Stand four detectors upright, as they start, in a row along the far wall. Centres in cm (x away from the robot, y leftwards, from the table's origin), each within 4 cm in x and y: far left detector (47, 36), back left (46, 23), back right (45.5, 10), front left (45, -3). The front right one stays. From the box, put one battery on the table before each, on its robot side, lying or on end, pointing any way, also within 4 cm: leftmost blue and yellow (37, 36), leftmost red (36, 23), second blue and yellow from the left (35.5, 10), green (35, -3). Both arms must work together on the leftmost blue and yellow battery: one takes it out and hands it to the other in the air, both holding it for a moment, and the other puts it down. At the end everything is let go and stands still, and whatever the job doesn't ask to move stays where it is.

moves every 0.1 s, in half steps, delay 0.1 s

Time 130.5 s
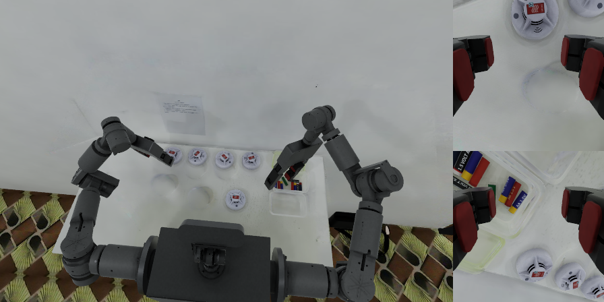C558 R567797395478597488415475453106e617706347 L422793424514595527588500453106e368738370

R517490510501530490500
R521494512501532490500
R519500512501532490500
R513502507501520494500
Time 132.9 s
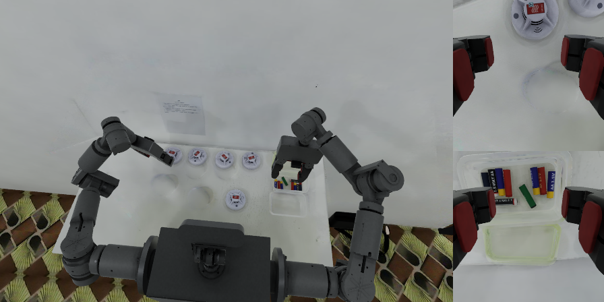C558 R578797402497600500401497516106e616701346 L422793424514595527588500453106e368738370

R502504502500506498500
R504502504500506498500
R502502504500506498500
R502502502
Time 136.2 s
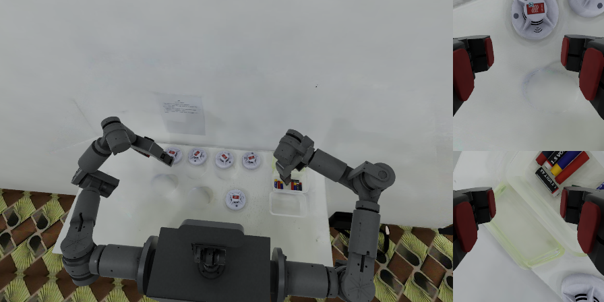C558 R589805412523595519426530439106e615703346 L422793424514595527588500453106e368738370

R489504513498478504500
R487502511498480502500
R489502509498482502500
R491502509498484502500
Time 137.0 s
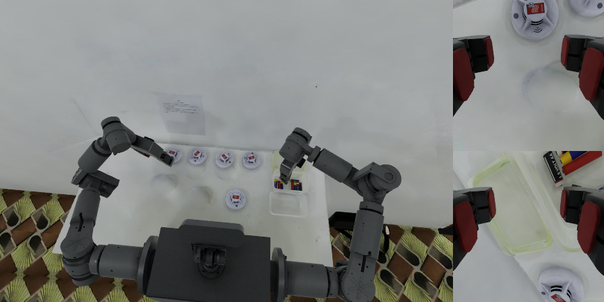C558 R586806415516596521443526422106e618703345 L422793424514595527588500453106e368738370

R492500505500490500500
R492502505500492500500
R494502505500492500500
R494500503500492500500
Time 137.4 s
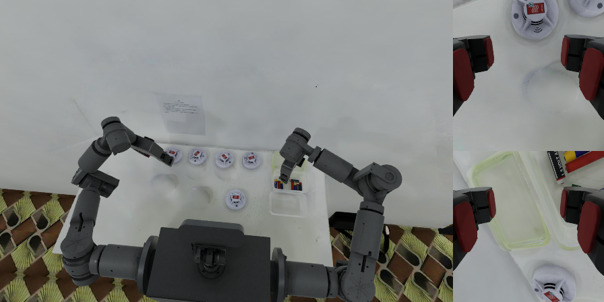C558 R584806417514596523449527418106e619703345 L422793424514595527588500453106e368738370

R494500503500494502500
R496500502500494500500
R496500502500494500500
R494500503500492500500
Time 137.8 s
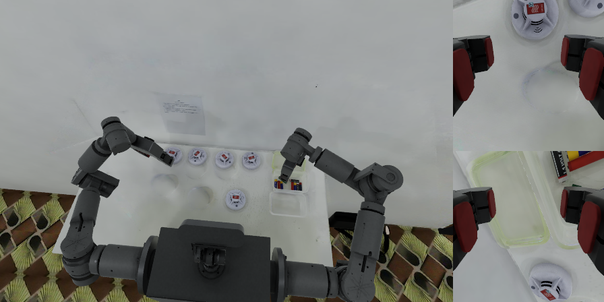C558 R584806417513596523453527416106e620704345 L422793424514595527588500453106e368738370

R496500502500492500500
R496502502500492500500
R496502502500492500500
R496500504500492500500
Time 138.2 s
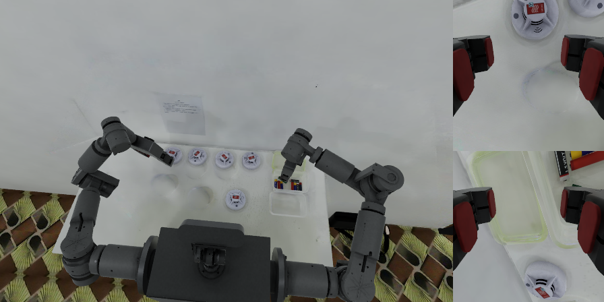C558 R583806418512596524458527413106e620704345 L422793424514595527588500453106e368738370

R494500503500492500500
R494500503500492500500
R496500502500492500500
hold
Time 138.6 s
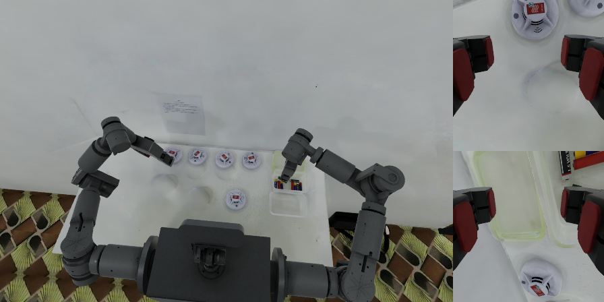C558 R582806418510596525464527411106e621704345 L422793424514595527588500453106e368738370

hold
hold
hold
R493500507500484500500
R485502511500468500500
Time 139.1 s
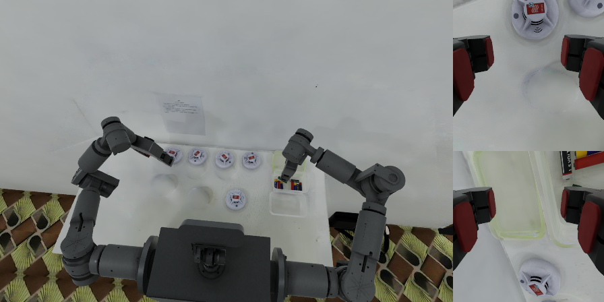C558 R581806419509596525467527410106e621704344 L422793424514595527588500453106e368738370

R489490507500476500500
R496476500498492500500
R498470498
R502470500500498500500
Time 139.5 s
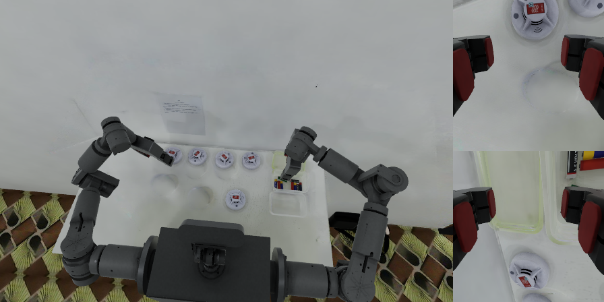C558 R580803420506597525478526406106e622703344 L422793424514595527588500453106e368738370

R500472498500496500500
R500470498500496500500
R500472500
R499482492498482498500
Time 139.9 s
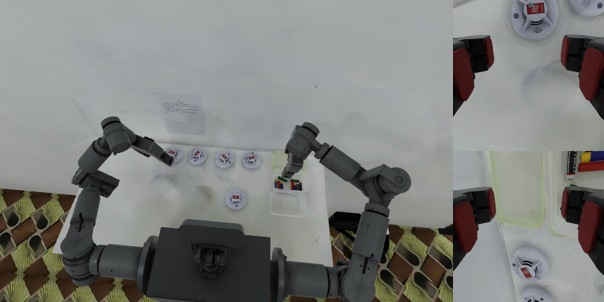C558 R580797419506597525481526405106e622700343 L422793424514595527588500453106e368738370

R498488482494466497500
R498494480494462497500
R498498482494464497500
R498500482494464497500
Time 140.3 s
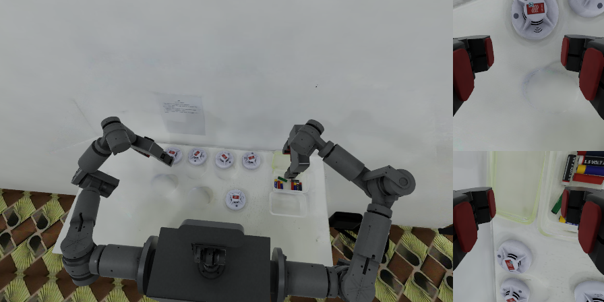C558 R579795416502597523503523403106e623699342 L422793424514595527588500453106e368738370

R496502480494462497500
R498502480494462497500
R498502480494462497500
R498500480496464496500
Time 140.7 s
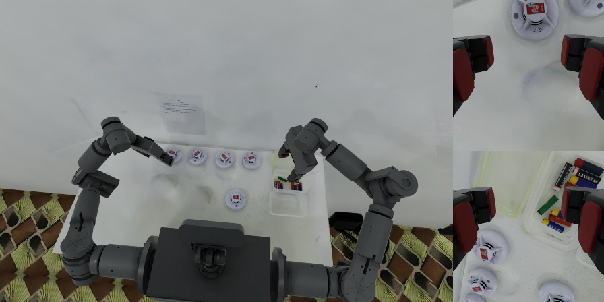C558 R579796412499598519531518407106e624700342 L422793424514595527588500453106e368738370

R498500480496464496500
R500500482494462497500
R498502482494462497500
R498502480494464497500
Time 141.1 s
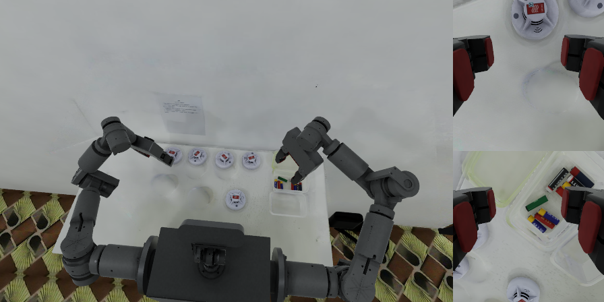C558 R579796408497599514555513418106e625700342 L422793424514595527588500453106e368738370

R496502480494464497500
R499500488496478498500
R499500488496480498500
R499500486496474496500
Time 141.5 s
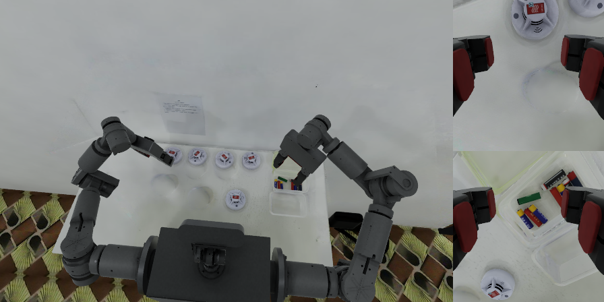C558 R579796405497599510572509431106e624701342 L422793424514595527588500453106e368738370

R497500488498476498500
R497500490498480498500
R499502488496478498500
R501502490496478498500
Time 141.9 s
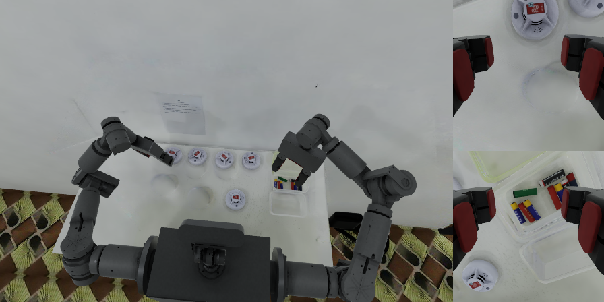C558 R578796403497600507582507444106e623701343 L422793424514595527588500453106e368738370

R499500492498484498500
R499500492498486498500
R499500492498486498500
R499500492498486498500
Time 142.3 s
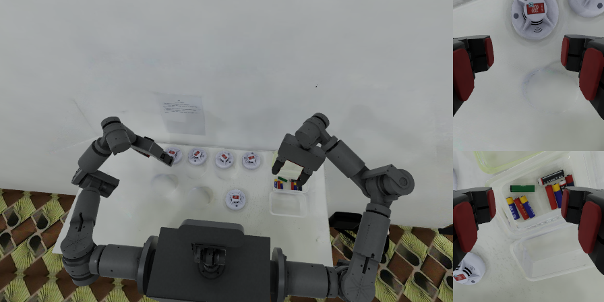C558 R578796401498600505588505453106e622701343 L422793424514595527588500453106e368738370

R499500494498486498500
R499500494498488498500
R498500496498490500500
R500502496498492500500
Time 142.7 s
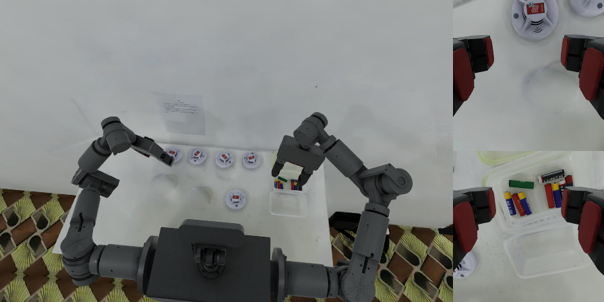C558 R578796400498600503593503463106e621701344 L422793424514595527588500453106e368738370

R500502496498494500500
R500502496500494498500
R500502496500492498500
R500502496498492500500
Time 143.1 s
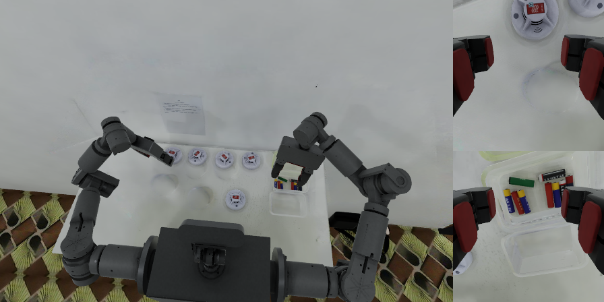C558 R578797399499600503594502467106e620701344 L422793424514595527588500453106e368738370

R500504496498492500500
R500504496500492498500
R498502496500492498500
R500502498498494500500
